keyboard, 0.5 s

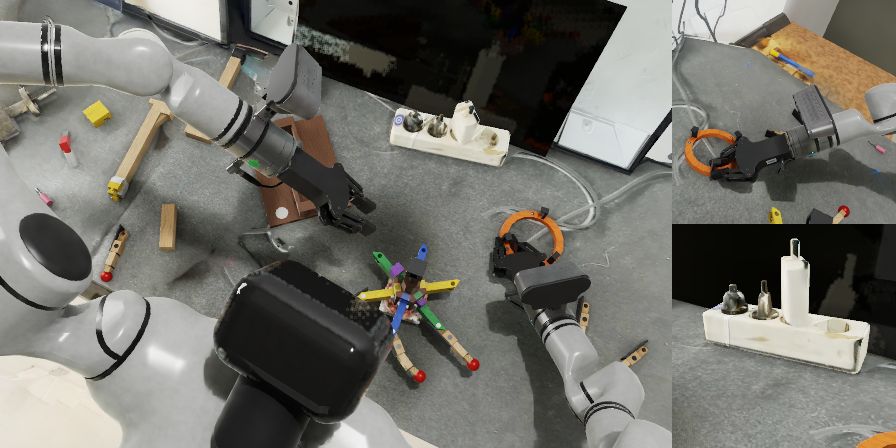R 295 1004 373, -16 50 85, 98 -1 18, 18. L 36 733 311, 72 65 -25, -5 -31 -95, 30. Camera 1013, 0 93 38, 100 0 0

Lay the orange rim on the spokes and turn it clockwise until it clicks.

R> x18
